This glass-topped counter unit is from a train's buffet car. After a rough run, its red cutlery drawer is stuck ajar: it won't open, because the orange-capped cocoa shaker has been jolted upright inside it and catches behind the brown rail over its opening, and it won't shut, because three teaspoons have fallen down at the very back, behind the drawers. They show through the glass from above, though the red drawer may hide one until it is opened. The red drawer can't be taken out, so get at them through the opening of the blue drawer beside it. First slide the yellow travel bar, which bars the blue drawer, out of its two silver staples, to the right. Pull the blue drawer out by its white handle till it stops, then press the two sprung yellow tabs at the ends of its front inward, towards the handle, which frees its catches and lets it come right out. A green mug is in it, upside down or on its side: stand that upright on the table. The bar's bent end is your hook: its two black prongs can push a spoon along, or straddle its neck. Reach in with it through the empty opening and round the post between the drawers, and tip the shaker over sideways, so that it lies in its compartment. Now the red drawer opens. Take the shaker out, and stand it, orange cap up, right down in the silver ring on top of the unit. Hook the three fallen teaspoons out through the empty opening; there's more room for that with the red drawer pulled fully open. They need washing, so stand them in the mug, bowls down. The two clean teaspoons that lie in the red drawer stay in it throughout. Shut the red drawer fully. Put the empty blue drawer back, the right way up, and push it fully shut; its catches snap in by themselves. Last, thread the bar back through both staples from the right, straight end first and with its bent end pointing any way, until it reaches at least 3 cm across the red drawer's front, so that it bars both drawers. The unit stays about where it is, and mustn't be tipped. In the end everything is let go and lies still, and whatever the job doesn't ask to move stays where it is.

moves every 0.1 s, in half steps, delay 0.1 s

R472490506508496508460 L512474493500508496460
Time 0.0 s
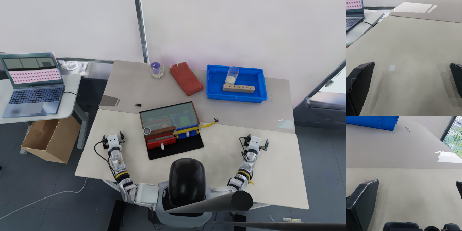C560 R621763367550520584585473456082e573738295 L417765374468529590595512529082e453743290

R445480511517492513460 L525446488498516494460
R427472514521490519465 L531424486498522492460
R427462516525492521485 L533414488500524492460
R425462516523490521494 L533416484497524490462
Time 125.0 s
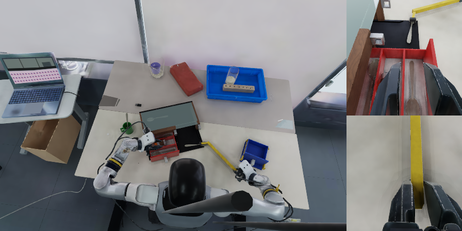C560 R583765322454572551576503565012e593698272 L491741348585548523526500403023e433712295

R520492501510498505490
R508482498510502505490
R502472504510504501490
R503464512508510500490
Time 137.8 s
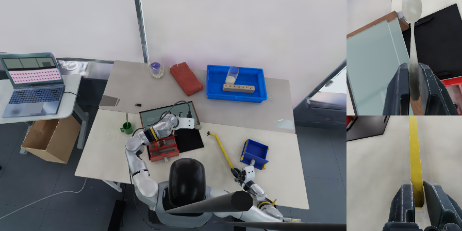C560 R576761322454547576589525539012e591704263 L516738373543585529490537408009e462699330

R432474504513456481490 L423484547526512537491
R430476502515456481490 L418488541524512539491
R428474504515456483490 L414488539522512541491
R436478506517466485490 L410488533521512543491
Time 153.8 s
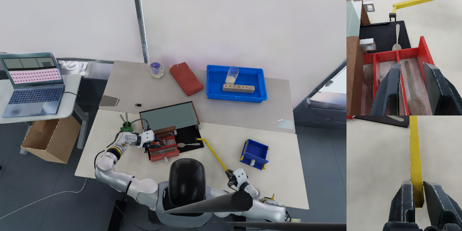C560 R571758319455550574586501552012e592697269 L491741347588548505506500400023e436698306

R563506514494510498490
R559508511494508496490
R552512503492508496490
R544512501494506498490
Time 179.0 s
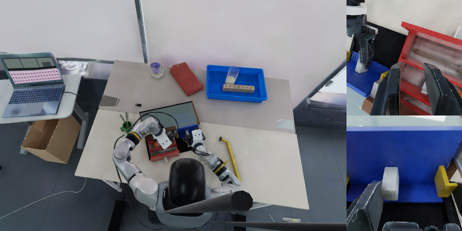C560 R528762373477542588597501525067e569739300 L499750350546587482420531448023e450705323

R502496504 L463522518518522539500
R502496504 L463522520520520539500
R502496504 L463520520520518535500
R502496504 L471516518518516529500
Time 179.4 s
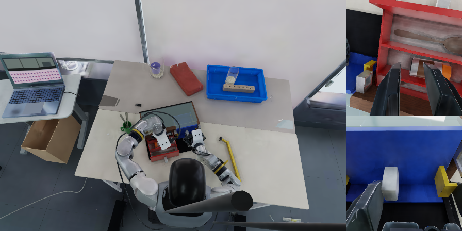C560 R528762373477542588597501525067e569739300 L492754353523597488409516461023e453703325

R502496504 L477512515513516523500e510478507
R502496504 L487506511509510516500e508476506
R500496504 L490508507507508512500
R502496504 L490510503507506512500
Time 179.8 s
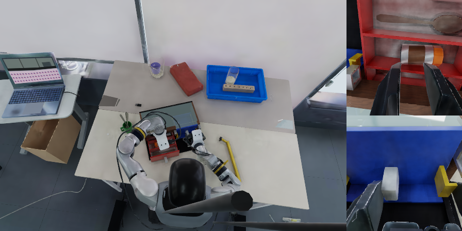C560 R528762373477542588597501525067e569739300 L488755355509599494405507469023e454700326

R502496504 L490506509511508513500
R500496504 L491504511511508513500
R500496504 L489506511511508513500
R502496504 L494504508509508510500
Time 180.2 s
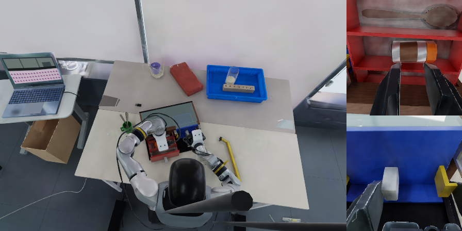C560 R528762373477542588597501525067e569739300 L485757356501600498404500473023e455700326

R500496504 L500500506506506504500
R500496504 L504496504e504488502
R502496504 L506496504e504488502
R500496504 L504498502
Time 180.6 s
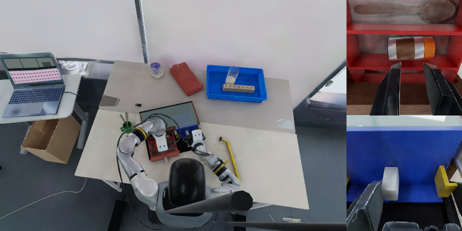C560 R528762373477542588597501525067e569739300 L484757357498600501403498476023e455700327

R500496504 L504500500
R502496504 L504498500
R500496504 L504498500
R500496504
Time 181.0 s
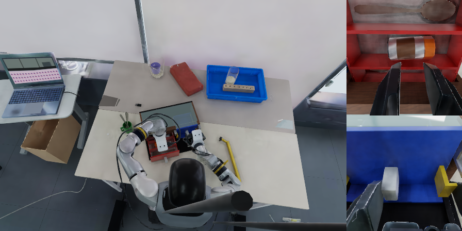C560 R528762373477542588597501525067e569739300 L485757357498600501403498476023e455699327

R500496504
R500496504
R500496504
R500496504
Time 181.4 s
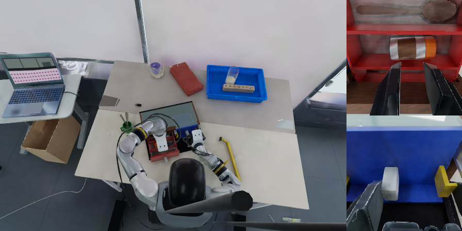C560 R528762373477542588597501525067e569739300 L485757357498600501403498476023e455699327

R500496504
R500496504500502500514 L500504500500500500540
R500496504500502500513 L500508500500500500540
R505490488500502500512 L500510498500500500540
R506482470 L498512498500500502525
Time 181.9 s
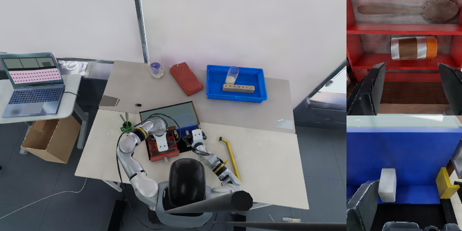C560 R529762373479543588597500524079e569739299 L485758357499600501403499476068e455699327

R512476457 L498516496500500502513
R512474459 L496518496
R506480472 L498516496
R501488486 L498522498
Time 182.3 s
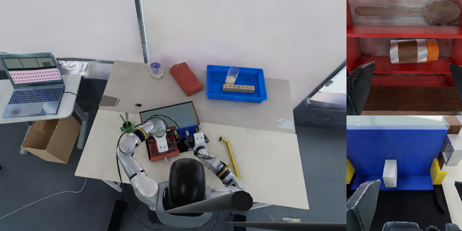C560 R531759367478542588597500524079e572738296 L485759357499600502403499476081e455700327

R500496494 L498528500
R502500496 L498528500
R502500496 L494518502
R502500498 L496516500
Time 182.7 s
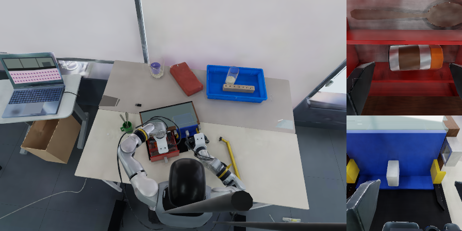C560 R531758366478542588597500524079e573738295 L485763357499600501403499476081e455701327

R502500498 L496518500
L496522500
L496522500
L496520500
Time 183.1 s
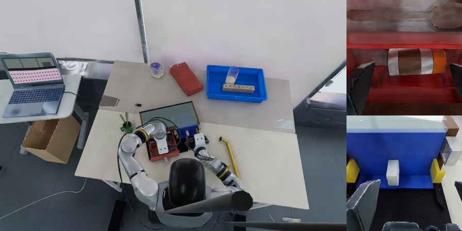C560 R531758366478542588597500524079e573738295 L485765357499600501403499476081e456702327

L496514500
L496508500
L496506500
L496506498
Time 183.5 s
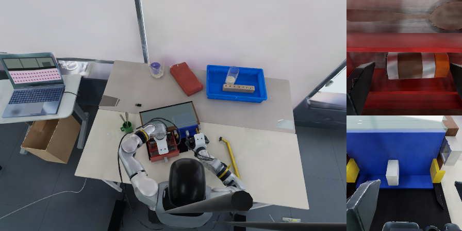C560 R531758366478542588597500524079e573738295 L485767357499600502403499476081e456703327

L496506498
L496504498
L496502500
hold
hold
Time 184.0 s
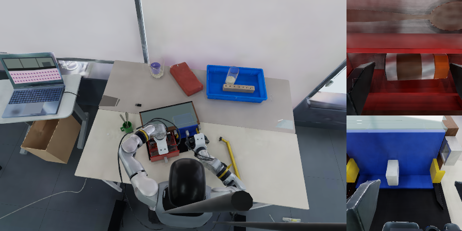C560 R531758366478542588597500524079e573738295 L485767357498600502403499476081e456703327

hold
hold
R500500500500500500476 L500500500498500500460
R500500500500500500476 L500500498498500500460
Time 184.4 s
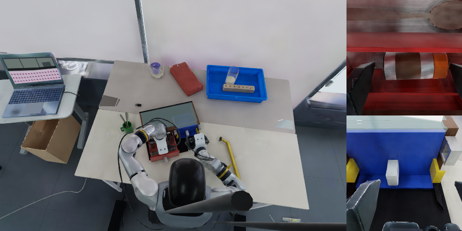C560 R531758366478542588597500524070e573738295 L485767357498600502403498476068e456703327

R500500500500500500486 L502500498500500500460
L502500498500500500460
L502480496500500500460
L500458494500500500460
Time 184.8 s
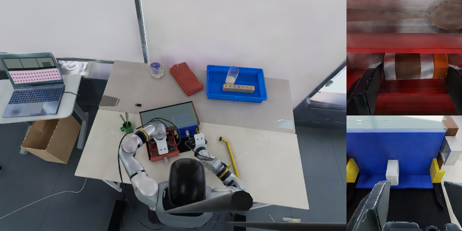C560 R531758366478542588597500524056e573738295 L485767357497600501403498476062e456702327

L504432496
L508418498
L510442497
L522452501495488486490
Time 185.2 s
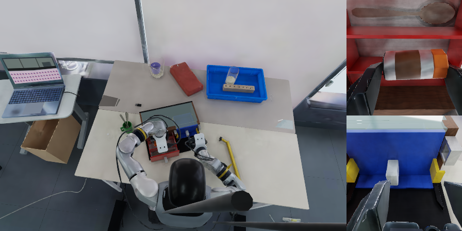C560 R531758366478542588597500524056e573738295 L484757356497600501403497476062e454698326

L536454506493476478490
L547448513494466470490
L549454513494462468490
L549460513494460468490
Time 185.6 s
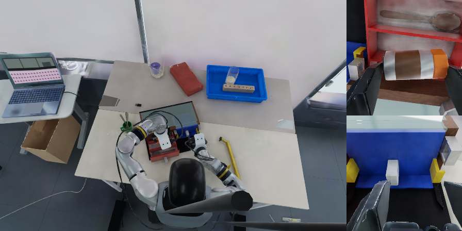C560 R531758366478542588597500524056e573738295 L491750356510599497408508461062e454696326

L549460515496460468490e500482496
R497482486516494497500 L549458515496460468490e500480496
R494464472530488494500 L543462512492460470490
R488444465544484493500 L539466508486460473490
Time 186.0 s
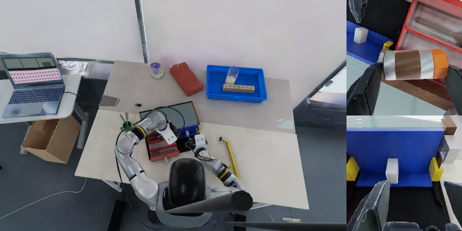C560 R531757365478540589597499525056e574738293 L498745358526597498421520442062e454694326

R482436463546482495500 L539462510486460473490
R482436463548482497500 L539458510486462473490
R482436461546480499500 L537458510486462473490
R480438461546480499500 L532460506484462473490
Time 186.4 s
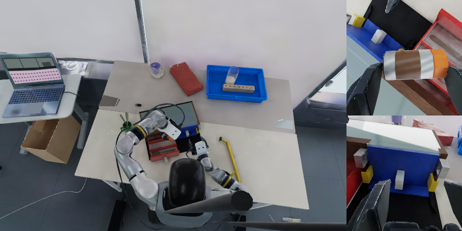C560 R530749358471518594594489532056e578737286 L504740359540592496440523423062e454693326

R482438459546482499500 L530460504483460475490
R480442461546482499500 L526462500479462477490
R480446461546480497500 L526464500477462479490
R480458467544480491500 L522464497475464481490
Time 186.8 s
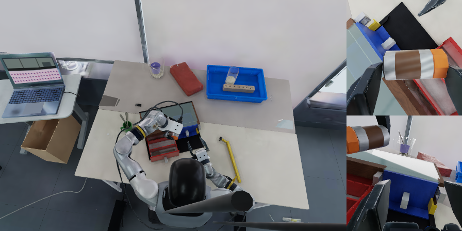C560 R528739352461493592591480537056e580736282 L508735358552585496462518409062e453693325

R480470471541480488500 L520466495473464482490
R477478475539482484500 L517468489471466484490
R475484479539482484500 L517470485469466486490
R473486482539482482500 L515470479467470488490
